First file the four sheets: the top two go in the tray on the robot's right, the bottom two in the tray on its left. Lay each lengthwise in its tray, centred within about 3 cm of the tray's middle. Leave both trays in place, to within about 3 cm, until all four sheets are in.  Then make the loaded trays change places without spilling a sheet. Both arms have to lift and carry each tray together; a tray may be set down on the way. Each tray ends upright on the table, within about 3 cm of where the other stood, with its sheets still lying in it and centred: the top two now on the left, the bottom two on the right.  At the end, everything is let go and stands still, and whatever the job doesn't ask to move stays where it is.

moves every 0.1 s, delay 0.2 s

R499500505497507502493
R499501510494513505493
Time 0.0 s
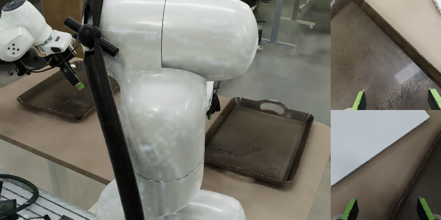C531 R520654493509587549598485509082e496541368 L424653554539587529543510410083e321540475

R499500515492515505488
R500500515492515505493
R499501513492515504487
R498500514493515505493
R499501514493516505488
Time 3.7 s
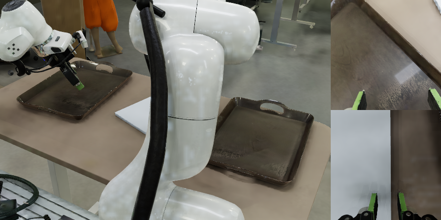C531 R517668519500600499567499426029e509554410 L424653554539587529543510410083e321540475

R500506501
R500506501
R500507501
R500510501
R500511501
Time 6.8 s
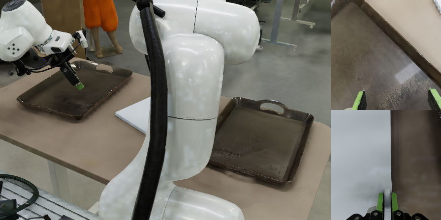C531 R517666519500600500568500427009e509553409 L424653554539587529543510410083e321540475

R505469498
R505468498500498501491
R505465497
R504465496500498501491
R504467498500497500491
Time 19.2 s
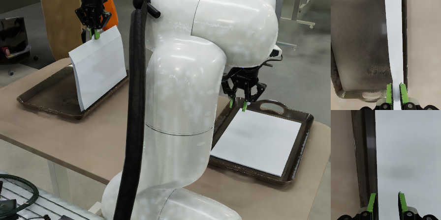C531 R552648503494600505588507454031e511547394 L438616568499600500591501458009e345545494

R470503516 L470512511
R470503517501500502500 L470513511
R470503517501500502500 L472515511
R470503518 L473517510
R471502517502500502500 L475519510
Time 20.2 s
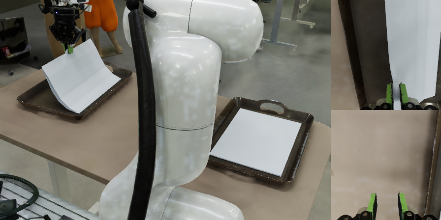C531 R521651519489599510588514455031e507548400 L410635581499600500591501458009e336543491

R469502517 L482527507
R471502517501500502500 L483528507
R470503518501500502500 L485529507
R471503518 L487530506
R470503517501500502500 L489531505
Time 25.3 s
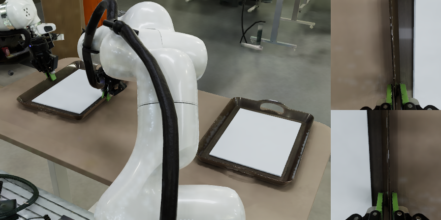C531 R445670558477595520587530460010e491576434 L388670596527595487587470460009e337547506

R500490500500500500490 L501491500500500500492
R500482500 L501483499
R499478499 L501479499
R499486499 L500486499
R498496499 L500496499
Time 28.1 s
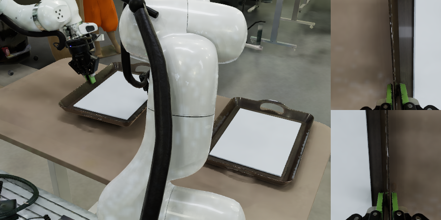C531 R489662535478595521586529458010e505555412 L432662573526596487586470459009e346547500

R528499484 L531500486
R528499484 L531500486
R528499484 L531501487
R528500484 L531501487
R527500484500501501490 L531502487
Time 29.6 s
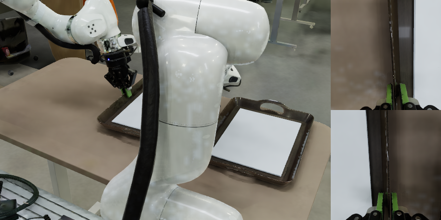C531 R522667518478595521585529457010e510550403 L465668556526596486586471457009e361555503

R500508500 L502509501
R500508500 L502508501
R499503499501500500517 L502504501500500499519
R499500500501500500517 L501501501500500499519
R499500499501501500517 L501502501500500499518
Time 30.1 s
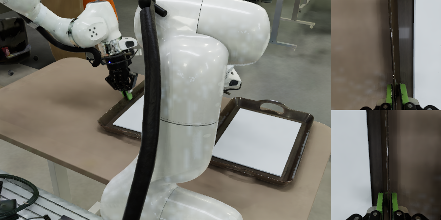C531 R522670518478595521585529457010e511551404 L466670556526596486586471457009e362556504

R500500498500501500509 L499502502500500500510
R502501497 L499502502
R501501498 L499501502
R502501498
hold
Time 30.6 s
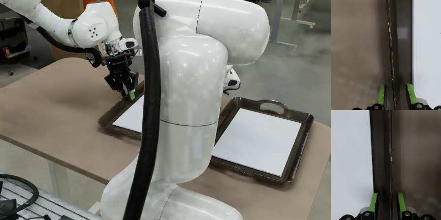C531 R522670518478595522585530457027e511551404 L466670556526596486585471457028e362556504

hold
hold
hold
R508483496 L500480498
R516466493 L499461497
R522462489499500501505 L505458489501500500505
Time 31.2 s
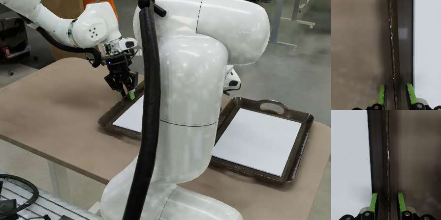C531 R522669517478595522585529457027e511550403 L466670557526595486585470457028e362556503

R521473489499500501505 L512473485502500501505
R524489490 L522493480
R528492489501500500500 L524496481502499500500
R530494487 L523497482
R529498487501501500500 L523499480503499499500
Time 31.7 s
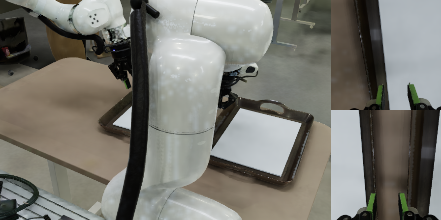C531 R534656512479595522585529457032e510547396 L473656549527596488585470456033e360553499

R528500487 L524500480
R528499487501500500500 L524501481503499499500
R529499487501500500500 L524500481
R529500487501501500500 L524500481502499499500
R529500488 L524500480502499499500
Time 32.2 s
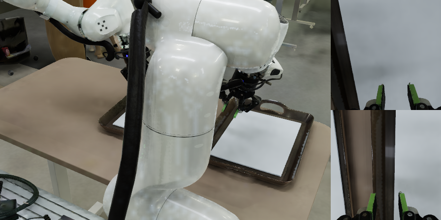C531 R550655505480595524585529456032e512546393 L485655538529595491585470456033e364555496

R529500488501500500500 L524500481503499499500
R529500488502500500500 L524500480503499500500
R529501489 L524500481503499500500
R529501489501501500500 L524500482
R530500489 L524500482502499499500
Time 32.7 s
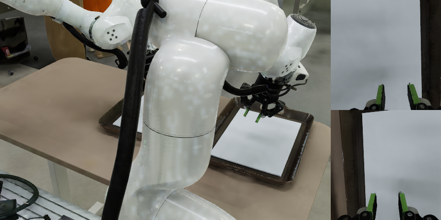C531 R566655498482595527585529456032e514546391 L498655526531595495585470456033e370558494

R530500489 L524500482503499499500
R530500489501500501500 L524500481503499499500
R530500489 L525500481503499500500
R529500489502501500500 L525500482502499500500
R530501489 L524500482503499500500
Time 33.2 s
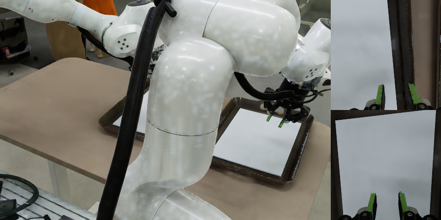C531 R582655491483594528584529455032e519547391 L510656515533594498584470455033e377563491

R530502489 L524500481
R518502495 L514500490
R515503497 L512502493501499500500
R514504496501500500500 L511503494
R520506493 L515505487502500499500
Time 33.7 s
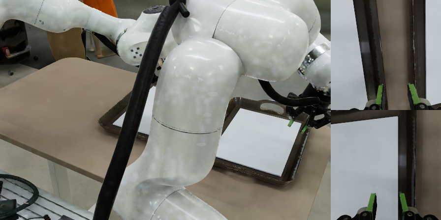C531 R595655485483594530584529455032e523549392 L521656506534594501584471455033e384570487

R512503496 L510504493
R507503500 L506502498
R506504499 L505502498
R509506497 L507504495
R508505498 L506504496
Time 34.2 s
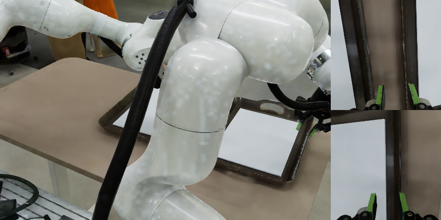C531 R601657482484594530584529455032e526550393 L526658502535594502584470454033e387573486

R506503500 L505502498
R506503499 L504502498
R507504498 L505503497
R506503499 L504503498
R503501501 L502501500
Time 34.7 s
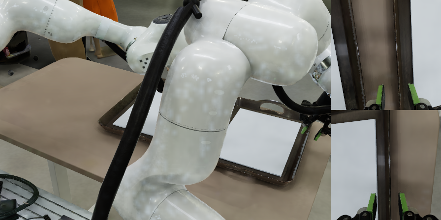C531 R605659480484594530584529455032e528551394 L529660499535594502584470454033e390576485

hold
L499499502
L499499501
hold
hold
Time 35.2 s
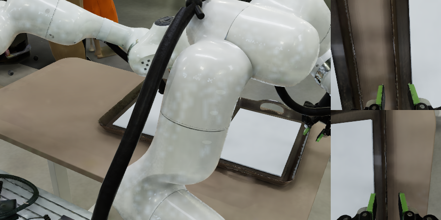C531 R606660480484594530584529455032e529552394 L530661499535594502584470454033e390578485

hold
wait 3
R496510502 L504510498
R492521503 L508520496
R492524504 L511524495
R494518504 L510519497
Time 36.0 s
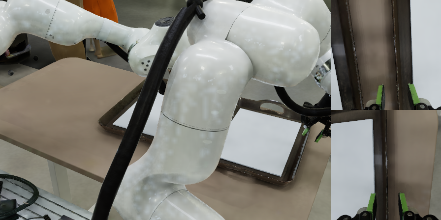C531 R605662481483594530584530455032e529552395 L530663498534594503584471455033e391578485

R496508503501501499488 L506509499501500499488
R497507502501501499488 L505506499501500499488
R498505500501500499471 L503504499500499500470
R500501500500500500479 L502502500500499500479
R501499500500500500480 L501499502500500500480
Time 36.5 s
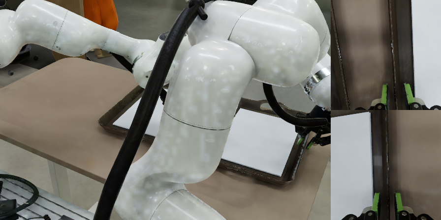C531 R602670482484594531584530454020e530554397 L533670496534594503584471454021e394584484

R500499500500500500489 L501499500500501500489
R500491500500500500491 L501491500500501500492
R500482500500500500491 L501483500500501500492
R499468500500500500491 L501469500500500500492
R498462499 L500462499
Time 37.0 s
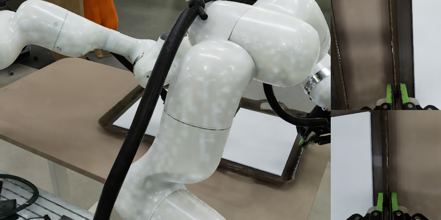C531 R602668482484594531584530455009e530553396 L533668497534594504584471455009e394584484

R498476499 L500476499
R499493499 L500494499
R500505500 L501506499
L502503500
R500497500 L501498500
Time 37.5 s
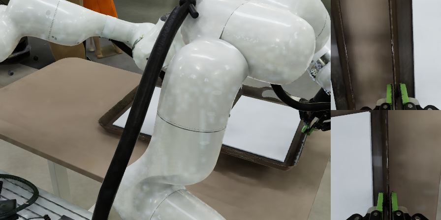C531 R602658482483594531584530454009e527551393 L533658497534594504584471455009e392581484

R499497500
hold
hold
hold
hold
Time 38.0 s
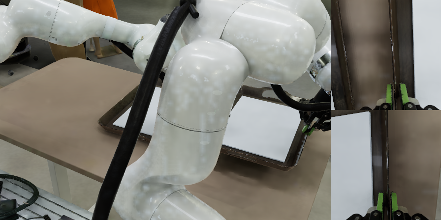C531 R602657482484594531584530454009e526550393 L533658497534594504584471455009e392580484

hold
R488494506 L489494506
R476487513 L478487511
R467486517 L469487516
R468491516 L469491514
R470500515 L471499513
R470501516 L471500514
R469500516500499500491 L470499514
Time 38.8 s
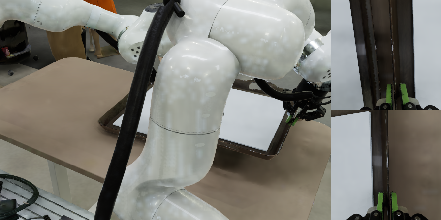C531 R590653489484594531584530455009e521548391 L521653504533594504585472455009e383568485

R469500516 L470499513
R469500516 L471500514500499499491
R469500516 L471500515
R470500516 L471499514
R469500516 L471499514
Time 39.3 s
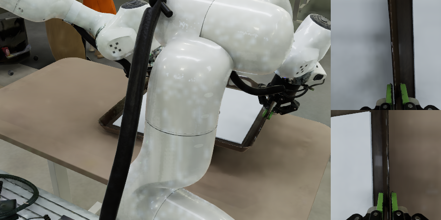C531 R574653498483594531585530455009e516547392 L505653512533594504585472456009e372558487

R469500517 L471499514
R470501516 L471499514
R470500516 L471499514
R469500517500499500491 L471499514
R470500517 L471499514
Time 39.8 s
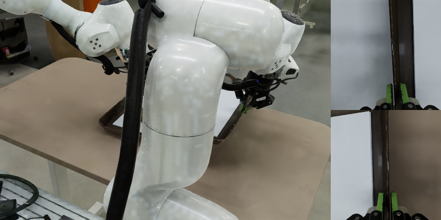C531 R558653507483594531585530456009e513546393 L489653520533594504585472456009e361551487

R470501517 L471499514500499499491
R470501517 L472499515
R470501518 L472499515
R470501518 L472498515
R469501518 L471498515
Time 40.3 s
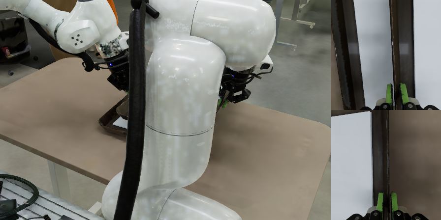C531 R543652515483594531585529456009e510547395 L473653529533594504586472457009e351546486

R469501518 L471498515
R470501519 L472498515
R470502519 L472498515
R470502519500499500491 L472498514
R470501519 L472498514500499498491
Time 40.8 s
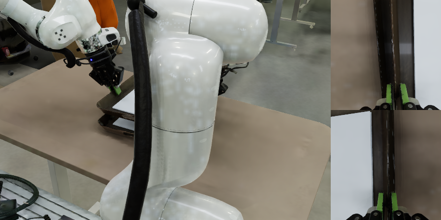C531 R527652524483594530585529456009e508548398 L457653537533594504586472457009e341543485

R470501519 L472498514
R470502519 L472498515
R470502519 L472498515
R470501519 L472497515
R470501518 L472497514
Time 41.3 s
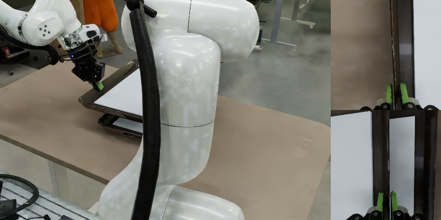C531 R511652533483594530586529457009e506550403 L441653546534594505586471458009e332541483

R470502519 L472498514
R470502519500499500491 L472498514
R470502520 L472498515500499500491
R470502519 L472497514
R470502518 L472497514
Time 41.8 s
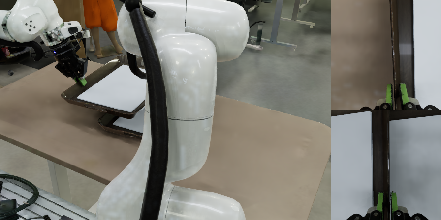C531 R495652541483594530586529458009e504553410 L425654554534594505586471458009e324541481

R470502518 L472497514
R470501519 L472497514
R470502519 L472498514
R470502519 L472498514
R470502519500499500491 L472498514500499499491
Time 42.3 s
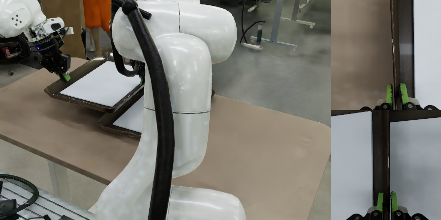C531 R479652550483594530586529458009e500558417 L409653562534594505586471459009e318541479

R470502520 L472497514
R470502519 L472497515
R470503519 L472499515
R470503519 L472499515
R472510518 L474505514
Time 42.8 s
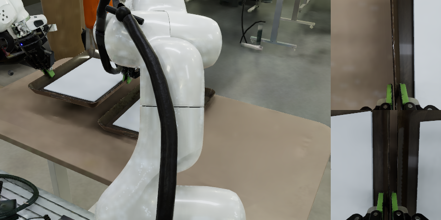C531 R463652559482594531586530459009e495565425 L393653571535594505587470460009e313541478

R473515517 L476511513
R482524513 L485520509
R490525510 L493522506
R496521507 L499519503
R498511505 L500508502
